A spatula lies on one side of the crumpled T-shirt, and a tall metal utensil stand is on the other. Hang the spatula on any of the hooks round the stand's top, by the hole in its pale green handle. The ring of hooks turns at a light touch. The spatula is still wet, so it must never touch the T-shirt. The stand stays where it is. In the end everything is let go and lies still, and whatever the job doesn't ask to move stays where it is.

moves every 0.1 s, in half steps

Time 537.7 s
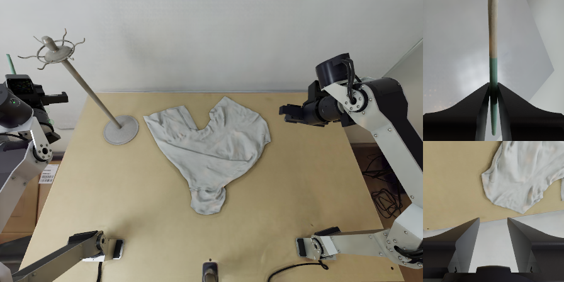C563 R562617331488590541401485504041 L374584341439499579432450447008

L508512521
L506512520
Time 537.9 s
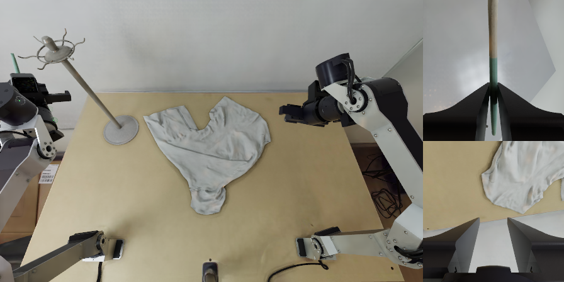C563 R562617331488590541401485504041 L375586343439499579432450447008

L505510515
L505508513
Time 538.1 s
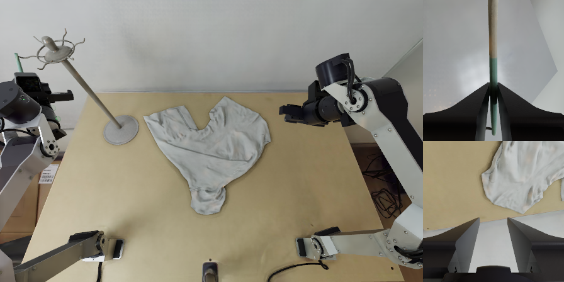C563 R562617331488590541401485504041 L375586344439500579432450447008

L504506510
L503504508
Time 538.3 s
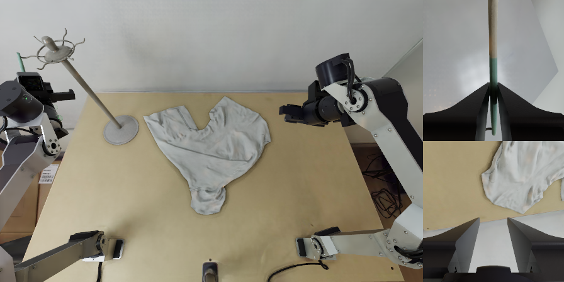C563 R562617331488590541401485504041 L375587345439500579432450447008

L504506507499502499494
L506508506
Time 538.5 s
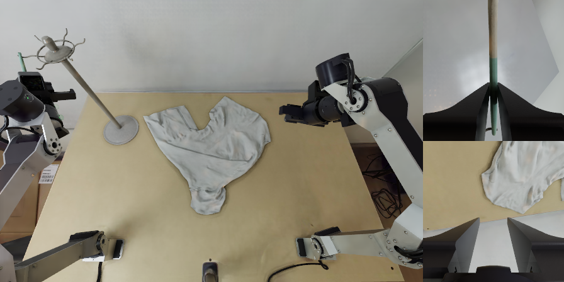C563 R562617331488590541401485504041 L376587346439500579431450447008

L510510507501508496494
L513512510503510494494
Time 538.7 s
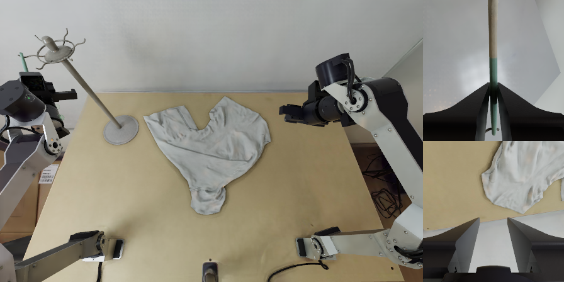C563 R562617331488590541401485504041 L376588346440500580430452448008

L516514512510512487494
L516514512514512480494
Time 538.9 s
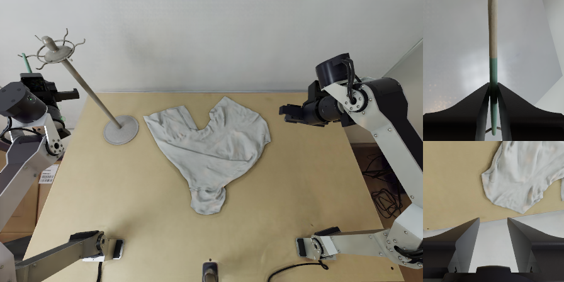C563 R562617331488590541401485504041 L378589347444500583425459449008

L512510508508510488494
L509510508507508487494
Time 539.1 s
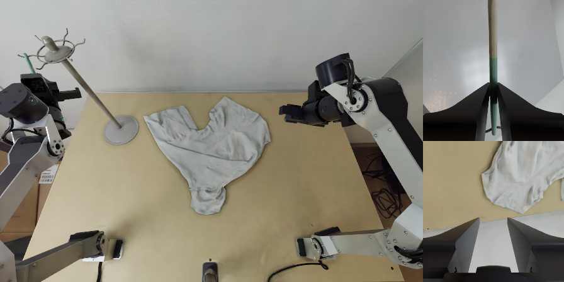C563 R562617331488590541401485504041 L379589348447500585421464450008

L510512510509508481494
L510512507508508483494
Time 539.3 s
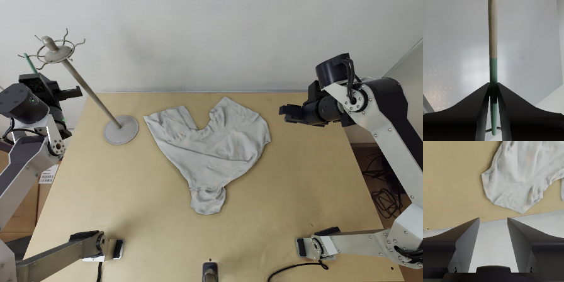C563 R562617331488590541401485504041 L380590349449500586418472451008

L510512507509508481494
L512512508511508480494
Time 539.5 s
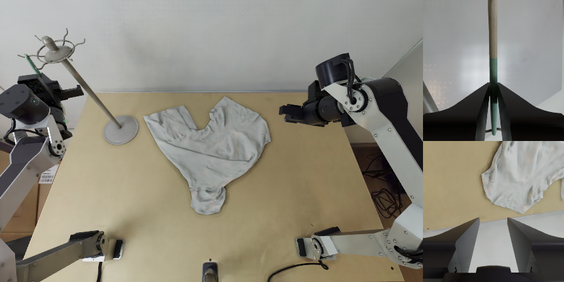C563 R562617331488590541401485504041 L381590350451500587415480452008

L512510508511508480494
L507510504505504489494
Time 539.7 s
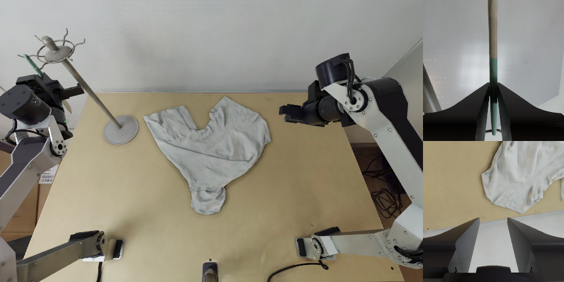C563 R562617331488590541401485504041 L382591351453499588413488453008

L503508500
L501506501
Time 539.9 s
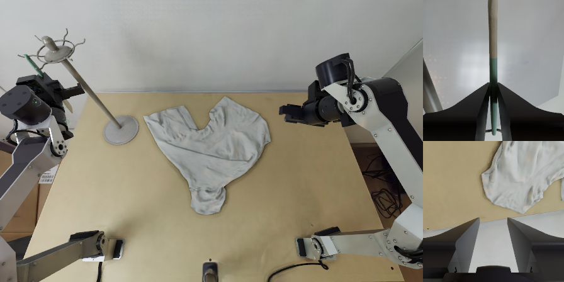C563 R562617331488590541401485504041 L382591351453499588412488453008

L501506501
L501506501
L500508500
L500506500
L500506500
L500506500
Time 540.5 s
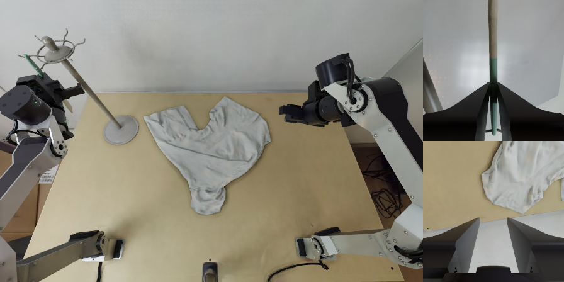C563 R562617331488590541401485504041 L382591351453499588412488453008

L500504500
hold
